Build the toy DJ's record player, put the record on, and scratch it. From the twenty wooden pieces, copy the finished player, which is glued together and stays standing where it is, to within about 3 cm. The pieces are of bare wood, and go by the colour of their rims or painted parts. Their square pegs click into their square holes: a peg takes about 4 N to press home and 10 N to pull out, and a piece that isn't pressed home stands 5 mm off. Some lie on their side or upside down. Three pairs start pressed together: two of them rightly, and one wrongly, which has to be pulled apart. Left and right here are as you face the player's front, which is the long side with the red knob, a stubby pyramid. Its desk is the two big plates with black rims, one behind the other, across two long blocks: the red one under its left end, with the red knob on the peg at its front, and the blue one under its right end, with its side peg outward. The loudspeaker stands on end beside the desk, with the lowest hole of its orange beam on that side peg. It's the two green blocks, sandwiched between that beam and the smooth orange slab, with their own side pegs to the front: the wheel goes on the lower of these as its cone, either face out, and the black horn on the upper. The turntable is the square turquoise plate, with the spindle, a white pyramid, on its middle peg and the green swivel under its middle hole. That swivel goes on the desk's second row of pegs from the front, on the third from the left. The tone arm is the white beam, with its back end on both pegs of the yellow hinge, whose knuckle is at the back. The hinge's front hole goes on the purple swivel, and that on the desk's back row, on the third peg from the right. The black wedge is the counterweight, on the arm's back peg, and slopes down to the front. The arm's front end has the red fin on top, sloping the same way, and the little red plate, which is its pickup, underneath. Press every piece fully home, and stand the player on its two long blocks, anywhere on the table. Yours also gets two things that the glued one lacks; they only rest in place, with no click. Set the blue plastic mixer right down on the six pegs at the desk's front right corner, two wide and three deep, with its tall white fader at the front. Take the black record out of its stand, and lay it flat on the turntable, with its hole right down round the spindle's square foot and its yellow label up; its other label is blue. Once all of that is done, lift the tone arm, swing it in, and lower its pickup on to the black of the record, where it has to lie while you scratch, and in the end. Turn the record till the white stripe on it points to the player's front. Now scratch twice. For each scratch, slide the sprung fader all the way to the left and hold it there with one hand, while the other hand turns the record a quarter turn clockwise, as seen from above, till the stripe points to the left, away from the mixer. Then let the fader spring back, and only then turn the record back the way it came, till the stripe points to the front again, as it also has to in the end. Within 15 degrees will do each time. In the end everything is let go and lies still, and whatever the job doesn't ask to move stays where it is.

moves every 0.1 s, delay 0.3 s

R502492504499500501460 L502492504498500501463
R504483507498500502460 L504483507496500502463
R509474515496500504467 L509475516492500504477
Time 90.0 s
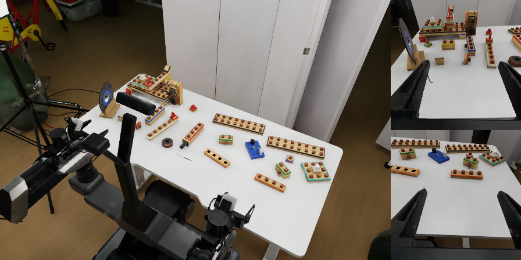C544 R538724399553514583584493447094 L397719487554503584584504446095

R513468521496500505485 L513470522491499504494
R515472526495500505495 L517475525491500504500
R515477527495499505500 L514480528492498504500
R510487517497500503500 L509490518495499503500
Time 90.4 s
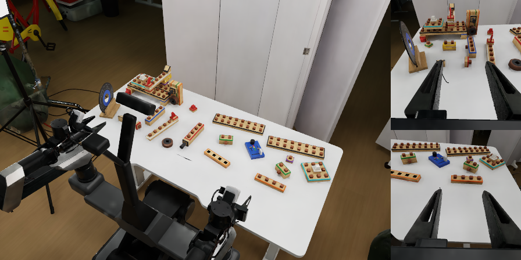C544 R541715404553519583585495447048 L401711492555513583583503445058

R512489518497501503500 L509492520495498502500
R514487525497500504500 L515489524494500502500
R516489533496499505500 L521491530492500503500
R517493533496500505500 L521494531492500503500
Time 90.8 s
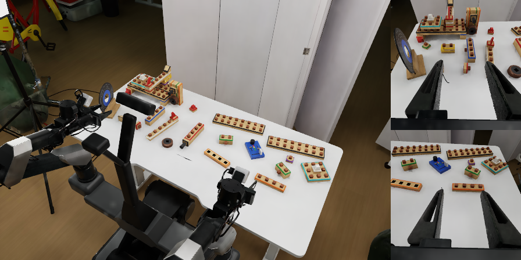C544 R546709412552525582585497447048 L405706501552522583584501446058

R514497535495500506500 L524497529492501503500
R512499536495500507500 L524499529492500503500
R501503536494500508500 L527501527492501503500
R492506534493501508500 L528503525491501503500
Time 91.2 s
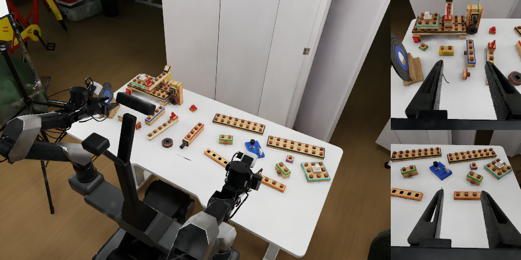C544 R552705424550533580584501446048 L414703512551533579584499446058

R476506527492499507500 L530504521490501503500
R467505519492499506500 L532505518489501503500
R463503520495498502500 L535505513489502504500
R465502524497498499500 L536505510489502504500
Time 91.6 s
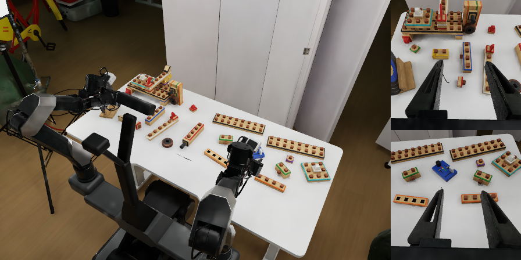C544 R551708435549545574582507442048 L424704522551544574584495446058

R467507527497498499500 L537505505490502504500
R470508529497498498500 L538505502490502505500
R471509528498498497500 L538506498490502506500
R471511528499498497500 L538507497491501506500
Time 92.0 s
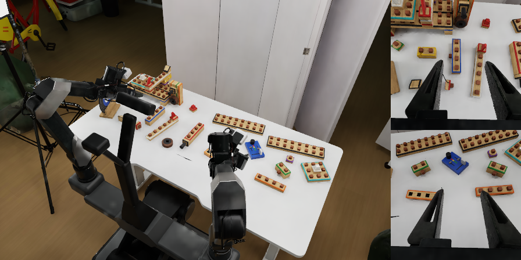C544 R539709443549549572581506441048 L438707526549558565583490446058

R471512526500498498500 L537508495492501506500
R471513525501498498500 L537509493493502506500
R470514523501498497500 L536510492493501506500
R470516522501498497500 L536510492494501506500
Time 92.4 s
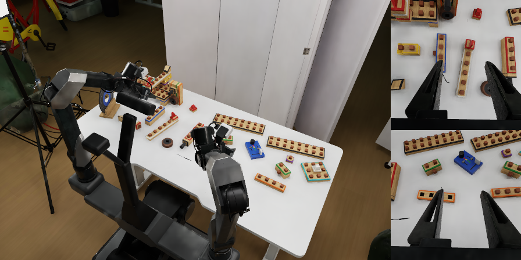C544 R529713453550548572581503441048 L452710525545570555584489446058

R469518520501498497500 L536511492495501507500
R469519518501498497500 L535512491496501506500
R468520516501498497500 L535514492497501506500
R468520515502498497500 L534515494497501505500
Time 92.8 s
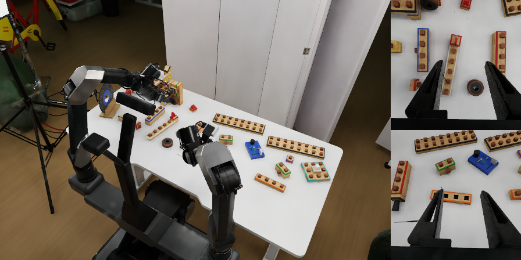C544 R519719461551545573581502442048 L466714522538579548584492447058

R468520512502498497500 L534516495498501505500
R469520510502498497500 L533517496498500505500
R473518507502498498500 L533519497498500504500
R477517505502498498500 L532521499
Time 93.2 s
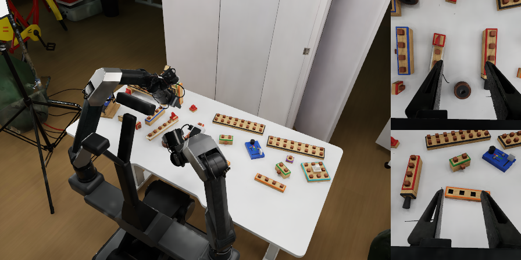C544 R508726466552541575582501443048 L479720520533584544584495446058

R481514504502498498500 L529522501500500502500
R483513503 L526522503
R486511502501499499500 L522520503500500501500
R487509502 L518519502
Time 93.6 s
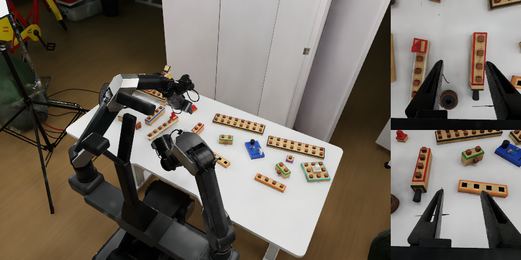C544 R499732468551537577583501445048 L491729519529586542584498446058

R489508502501499499500 L514515501500500501500
R491507501 L512514501
R493507501 L509512501
R494507500501499499500 L507511501500500501500
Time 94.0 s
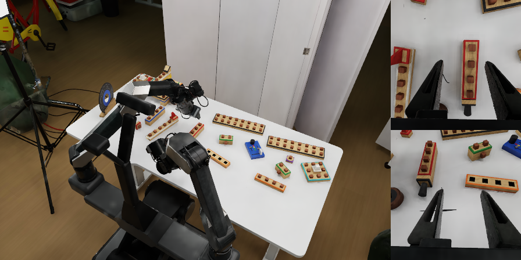C544 R495736469551536578584501445048 L498736520528586542584499446058

R495507500 L506508500
R496508499 L506507500
R498509499 L504506500
R498509500 L503505500
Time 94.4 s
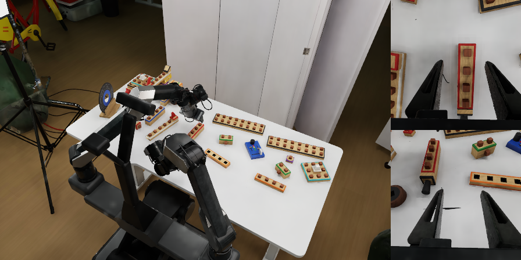C544 R494738469551535579584502446048 L502741521527587541584499446058

R499506499 L502505501
R499503499 L502505501
L501506501
L500507501
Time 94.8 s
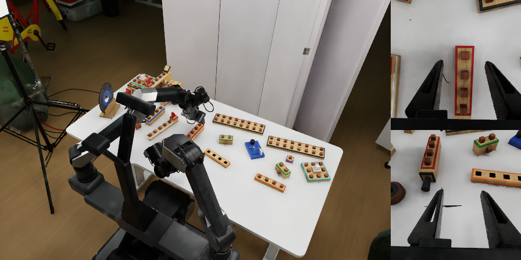C544 R493741469551535579584501446048 L503744521528587541584499446058

L499504501
R498501500
L500498501
L500498501
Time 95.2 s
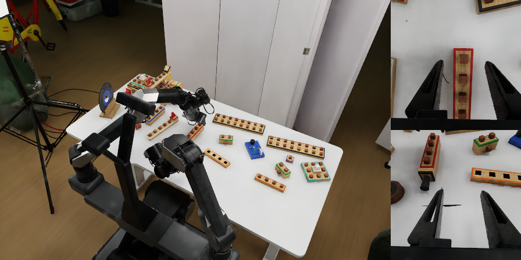C544 R493741469551535579584501446048 L503747521527587541584499446058

L500498501
L499498501
L501508502
L503515504
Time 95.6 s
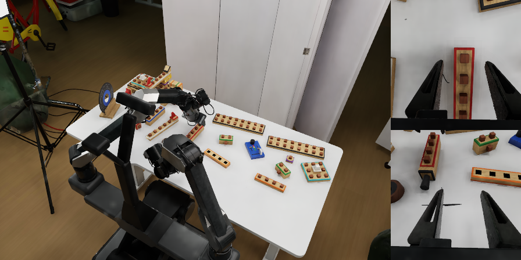C544 R493741469551535579584501446048 L503747521527587541584499446058

L502518504500501501500
L502517503
L500515502
L500512503
L500509503
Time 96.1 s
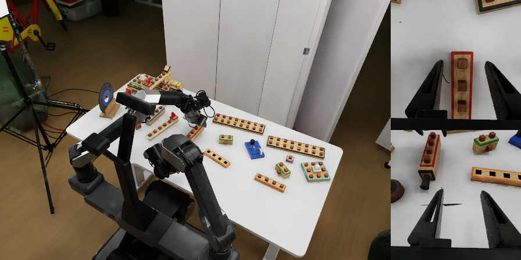C544 R493741469551535579584501446048 L505751522528586542584499445058

L500509503
L500507502
L499508502
L500508503
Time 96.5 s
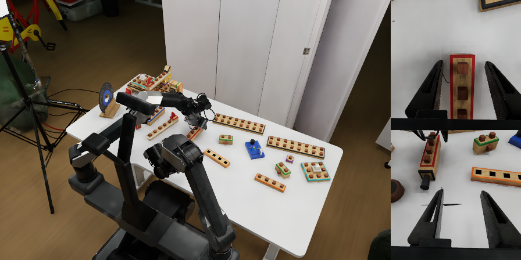C544 R493741469551535579584501446048 L506754523528586542584499445058

L499506503
L499504502
L500501501
L499501501
